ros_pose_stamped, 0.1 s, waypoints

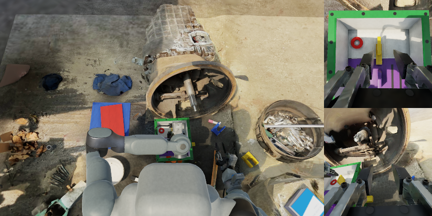R 335 -265 285, 94 14 -32, 7 -97 -21, 34. L 426 -36 198, 47 5 -88, 7 -100 -2, 34. Camera 7 17 1583, 38 1 -93, 2 -100 -1
right_pose: {position: {x: 0.3350, y: -0.2654, z: 0.2855}, orientation: {x: -0.811, y: 0.031, z: -0.574, w: 0.108}}
right_gripper: {position: 0.0340}
left_pose: {position: {x: 0.4256, y: -0.0355, z: 0.1981}, orientation: {x: -0.970, y: -0.032, z: -0.241, w: 0.020}}
left_gripper: {position: 0.0344}

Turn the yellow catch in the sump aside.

right_pose: {position: {x: 0.3353, y: -0.2651, z: 0.2860}, orientation: {x: -0.811, y: 0.031, z: -0.574, w: 0.108}}
right_gripper: {position: 0.0338}
left_pose: {position: {x: 0.4252, y: -0.0348, z: 0.1950}, orientation: {x: -0.969, y: -0.031, z: -0.242, w: 0.022}}
left_gripper: {position: 0.0339}
